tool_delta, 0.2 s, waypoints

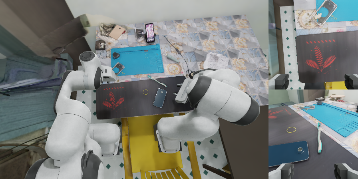R 314 1009 347, -65 67 37, 50 1 87, 57. L -227 818 336, -1 100 -5, 100 1 3, 78. Camera 1106, -2 95 33, 100 2 0

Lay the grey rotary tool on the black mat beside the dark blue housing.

R545595534498482501501
